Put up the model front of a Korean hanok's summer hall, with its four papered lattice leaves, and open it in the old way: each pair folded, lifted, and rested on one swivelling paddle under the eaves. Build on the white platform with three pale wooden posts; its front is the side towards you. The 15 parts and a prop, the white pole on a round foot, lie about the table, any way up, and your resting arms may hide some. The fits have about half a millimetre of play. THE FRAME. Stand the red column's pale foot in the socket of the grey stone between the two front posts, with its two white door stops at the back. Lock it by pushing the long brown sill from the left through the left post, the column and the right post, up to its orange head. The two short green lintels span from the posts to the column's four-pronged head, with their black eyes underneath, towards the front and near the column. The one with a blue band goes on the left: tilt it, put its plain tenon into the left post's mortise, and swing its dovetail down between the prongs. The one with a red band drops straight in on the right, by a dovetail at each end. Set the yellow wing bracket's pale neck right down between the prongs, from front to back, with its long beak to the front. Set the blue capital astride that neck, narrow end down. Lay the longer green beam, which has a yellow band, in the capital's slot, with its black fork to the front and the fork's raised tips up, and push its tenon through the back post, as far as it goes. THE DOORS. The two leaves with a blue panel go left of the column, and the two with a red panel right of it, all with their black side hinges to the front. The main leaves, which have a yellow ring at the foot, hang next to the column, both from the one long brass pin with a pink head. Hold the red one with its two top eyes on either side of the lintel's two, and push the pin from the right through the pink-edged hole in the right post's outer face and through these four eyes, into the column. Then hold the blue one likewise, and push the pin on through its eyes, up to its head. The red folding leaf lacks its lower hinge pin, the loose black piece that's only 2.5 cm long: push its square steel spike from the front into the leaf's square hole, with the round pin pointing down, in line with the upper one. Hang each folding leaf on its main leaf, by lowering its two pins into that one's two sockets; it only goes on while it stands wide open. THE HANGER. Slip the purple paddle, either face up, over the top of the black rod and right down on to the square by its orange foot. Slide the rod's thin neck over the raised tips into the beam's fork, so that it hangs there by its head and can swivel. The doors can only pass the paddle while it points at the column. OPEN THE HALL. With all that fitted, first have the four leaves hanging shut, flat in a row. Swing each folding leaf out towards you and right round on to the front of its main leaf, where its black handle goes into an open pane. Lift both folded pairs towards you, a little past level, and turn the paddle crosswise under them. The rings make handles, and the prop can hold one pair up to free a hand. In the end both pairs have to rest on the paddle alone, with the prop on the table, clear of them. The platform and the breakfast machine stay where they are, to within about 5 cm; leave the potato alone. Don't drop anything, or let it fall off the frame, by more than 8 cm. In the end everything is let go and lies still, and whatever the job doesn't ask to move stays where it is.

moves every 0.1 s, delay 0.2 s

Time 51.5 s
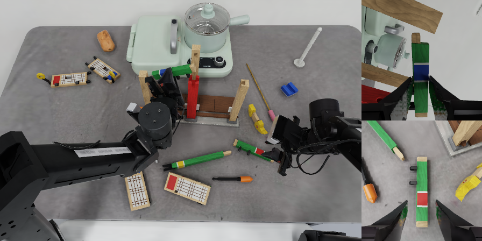C560 R561664319455587522545500589039 L494621355510500599464407504019

L496500501
L496500501
L496500501
L496500501
L497500500
L497501500
L498501500
L498500500
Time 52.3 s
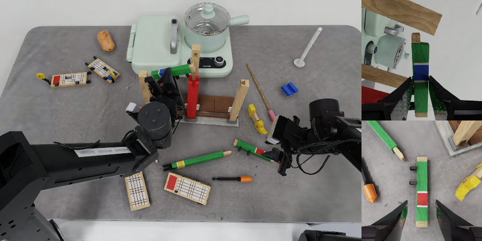C560 R561664319455587522545500589039 L494621355510500600465407503019

L498500500
hold
L498501500
L498501500
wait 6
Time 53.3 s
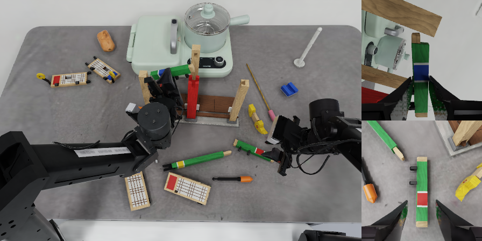C560 R561664319455587522545500589039 L494621355509500600465406503019

hold
L501500498500501500490
L502501496500502500490
L500501497500502501490
L499501497500502502490
L497502499501502503490
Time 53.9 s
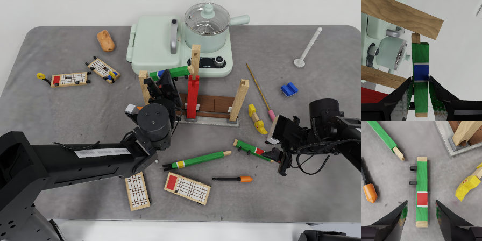C560 R561664319455587522545500589039 L493622354509500600465406503019

L495503500501501504490
L493504501501500506490
L491505501500499507490
L494503500500499505490
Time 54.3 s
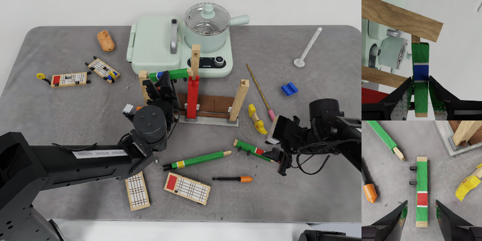C560 R561664319455587522545500589039 L492624354512500599470405503019

L497502500
L496502500
L496501500
L496501501
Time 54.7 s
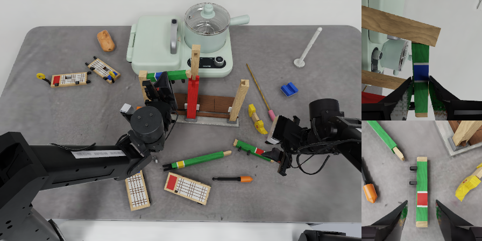C560 R561664319455587522545500589039 L491624354513500599474403503019

L496501501
L496501500
L496501500
L496501501
L496501501
L496501500
L496501501
L496501501
L497502500500499502490
L497503501500499505490
L497504501500498507490
L497505501500498507490
L498504501500498507490
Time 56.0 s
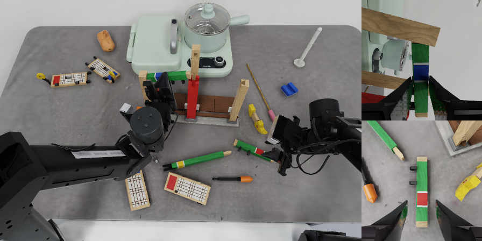C560 R561664319455587522545500589039 L491625354514500599478402503019

L498504500501498507490
L498504500501498508490
L499504500500498508490
L499505500500499507490
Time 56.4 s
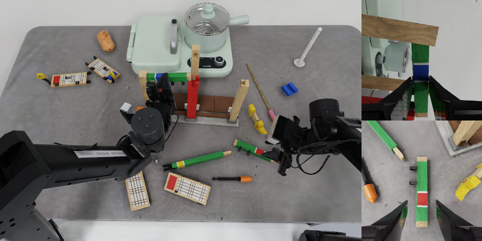C560 R561664319455587522545500589039 L491625354513499599485401501019

L499505500499499506490
L499505500499499506490
L499505500499499506490
L499505500499499505490
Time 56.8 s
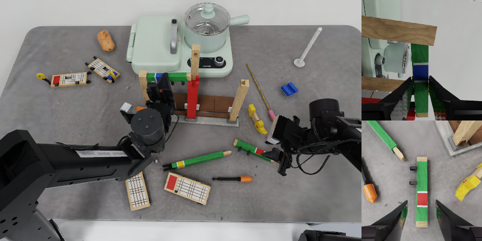C560 R561664319455587522545500589039 L491625354513499599486401500019

L499505500499499505490
L499505500499499505490
L499505500499499505490
L499505500499499505490
L499505500499499505490
L499505500499499505490
L499504500499499504490
L499504500499499503490
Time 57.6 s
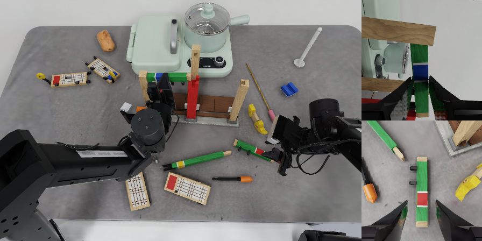C560 R561664319455587522545500589039 L491625354512498599488401500019

L499504500499499503490
L499504500499499503490
L499504500498499503490
L499507500499499505490
L500510500499499508490
L501512500499499510490
L501515500498500512490
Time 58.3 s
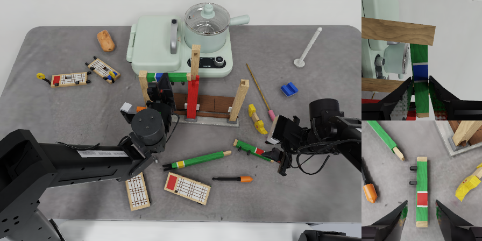C560 R561664319455587522545500589039 L491625354512498599489401499020

L501515500498500510490
L501514500497501509490
L501514500496501508490
L502515500496501508490
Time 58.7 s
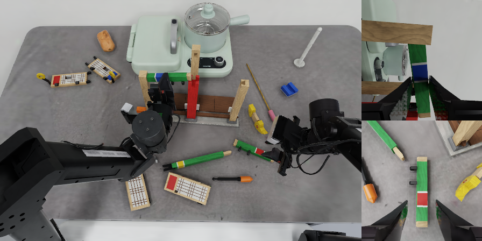C560 R561664319455587522545500589039 L491625354511496599492400497020

L501515500496501508490
L501514500496501508490
L502515500496501508490
L501515500496501508490
L501515500496501508490
L502514500496501508490
L502514500496501507490
L501515500496501508490
L501515500496501508490
L501511500496501504490
L500508500496500501490
L499506499496499497490
L498503499496499494490
L497500499496498491490
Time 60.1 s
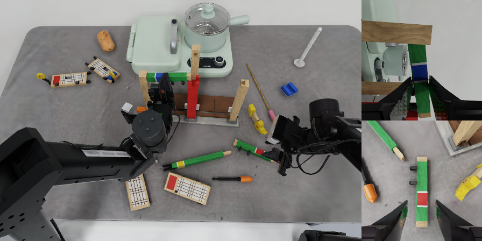C560 R561664319455587522545500589039 L491625354510497599492400497020

L497498499497498489490
L501495499498498488490
L504493499498498487490
L508490499499499486490
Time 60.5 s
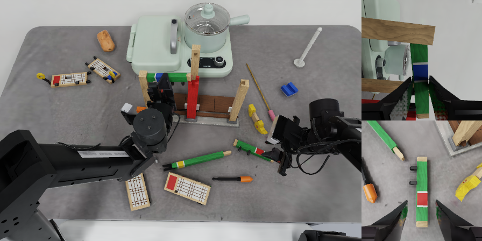C560 R561664319455587522545500589039 L491625354509500600486401501020

L512488498500500486490
L511489498501502489490
L510491498501503491490
L507492498502503492490
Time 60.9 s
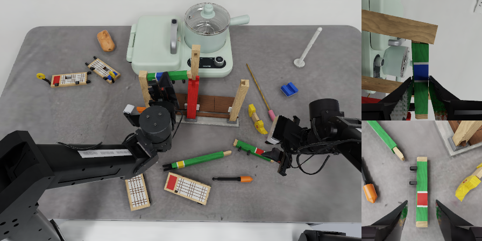C560 R561664319455587522545500589039 L492624354505501600479402502020

L506492498502503493490
L506492499502503493490
L506492499501503493490
L506492498501503493490
L506493499502503493490
L506492499502503493490
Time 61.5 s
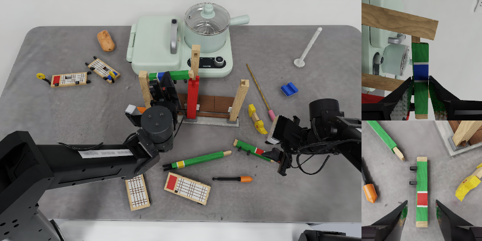C560 R561664319455587522545500589039 L493624354506502600479402503020

L505492499502502493490
L505493499502502494490
L505493499502502494490
L505493499501502494490
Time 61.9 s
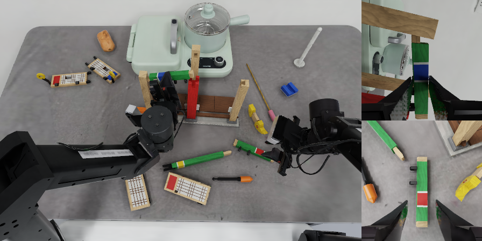C560 R561664319455587522545500589039 L493624354506501600478402503020

L504493499501502494490
L504494500501502494490
L503492500502502493490
L503492500502502493490
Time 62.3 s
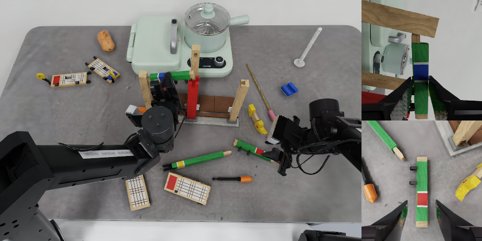C560 R561664319455587522545500589039 L493624354506502600479402503020

L505489500502502489490
L506487500502502485490
L506487501502502484490
L504490500501501486490
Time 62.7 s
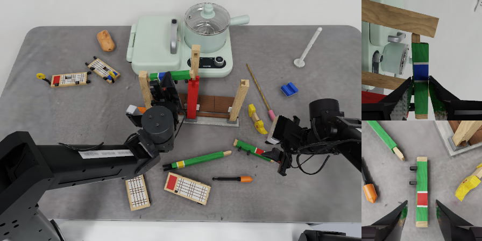C560 R561664319455587522545500589039 L494623354506501600474403502020

L503492500501501489490
L503493500501502492490
L503492500501502493490
L503492500501502493490
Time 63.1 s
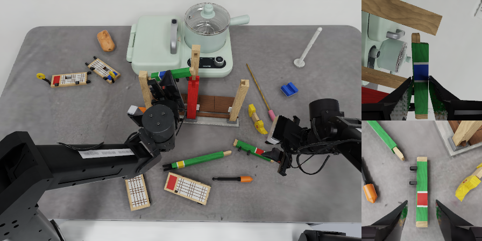C560 R561664319455587522545500589039 L494623354506501600468405503020

L503492500502502493490
L503491500502502493490
L503491500502502493490
L504492500501502493490
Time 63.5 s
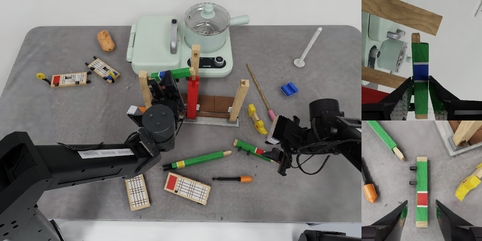C560 R561664319455587522545500589039 L494622354506501600468405503020

L503492500501502493490
L503492500502502493490
L503492500502502493490
L503492500502502493490
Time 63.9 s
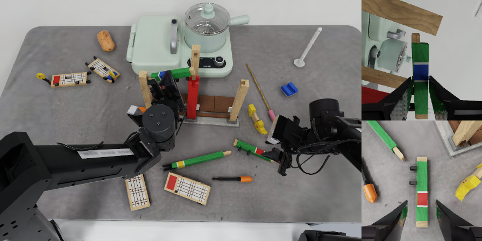C560 R561664319455587522545500589039 L494622354506501600468405503020

L503493500501502494490
L503493500501502494490
L503493500501502494490
L504492500502502493490
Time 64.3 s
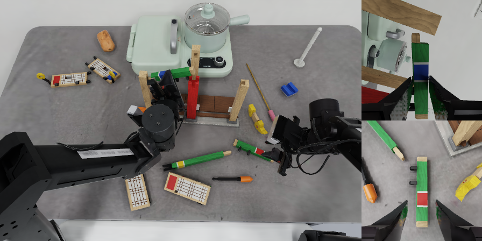C560 R561664319455587522545500589039 L494622354506501600468405503020

L503492500502502493490
L501493500502502494490
L500494501502502495490
L498496501502502497490
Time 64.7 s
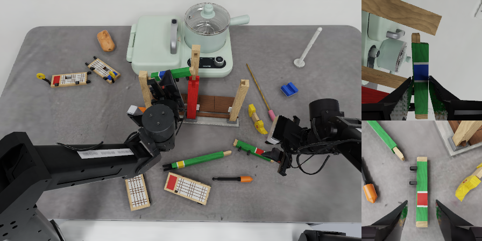C560 R561664319455587522545500589039 L494622354506501600468405503020

L496498500503502498490
L496499500503502500490
L495499501502501501490
L499497501
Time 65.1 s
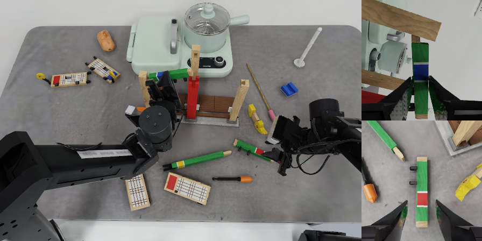C560 R561664319455587522545500589039 L491624354506500600472404501020

L500496501502502497490
L500495501502501495490
L500495501501501495490
L500495501501501495490
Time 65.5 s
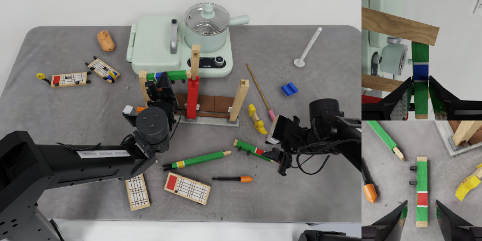C560 R561664319455587522545500589039 L491624354507500600476403501020

L500495501501501495490
L500495501501501494490
L500495501501501495490
L500495501501501495490
L500495501501501495490
L500495501501501494490
L500495501501501495490
L500495501501501495490
L501497501501501498490
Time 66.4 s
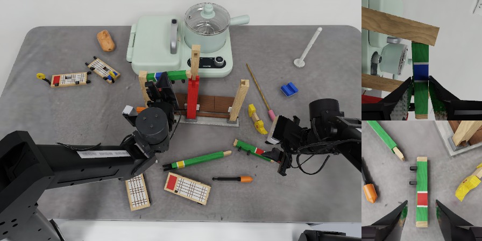C560 R561664319455587522545500589039 L491624354507500600475403501020

L501498501502501500490
L501498501502501502490
L501499501502501503490
L502499501502500504490
L502499501502500504490
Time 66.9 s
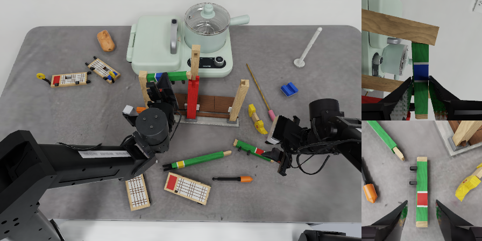C560 R561664319455587522545500589039 L491625354508499600480402501020

L502499501502500504490
L501499501502500503490
L501497501
L501496501
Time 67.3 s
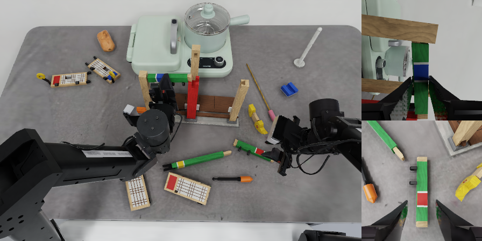C560 R561664319455587522545500589039 L492626354507499600489401500020

L501495501
L501495501501501497490
L501495501501501497490
L500496501501501497490
